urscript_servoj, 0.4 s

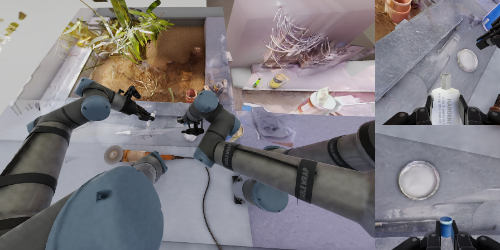R joints -28 -89 -132 -31 90 -128, 340 44 125, 15 28 -95, -18 95 25, 17. L joints -53 -73 -132 -86 62 88, 350 238 166, 3 -57 -82, -73 -58 37, 39. Camera 53 6 764, 39 4 -92, 5 -100 -2
servoj([-0.4916, -1.5520, -2.3041, -0.5336, 1.5662, -2.2367]) # right
rq_move(205) # right
servoj([-0.9325, -1.2710, -2.3021, -1.4969, 1.0776, 1.5306]) # left
rq_move(140) # left

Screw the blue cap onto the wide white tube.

servoj([-0.5697, -1.5614, -2.3308, -0.0008, 1.6079, -2.0813]) # right
rq_move(255) # right
servoj([-1.0463, -1.0842, -2.4074, -1.6682, 0.8482, 1.0553]) # left
rq_move(254) # left
